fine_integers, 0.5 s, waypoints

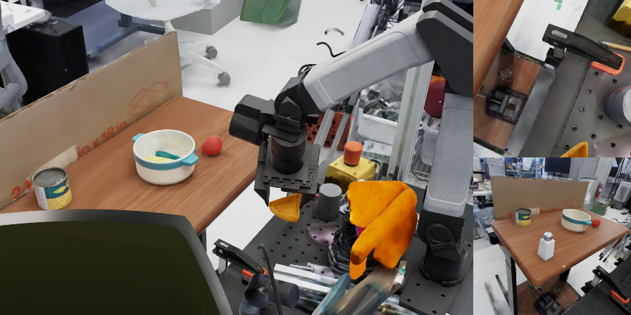R 288 20 38, 24 -43 -87, -90 -44 -3, 54. Camera -110 744 687, 47 -68 -56, -82 -57 0
28847,2009,3771,23887,-14945,6526,5432

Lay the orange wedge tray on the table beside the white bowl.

45685,12314,5910,28522,-6554,7621,3628
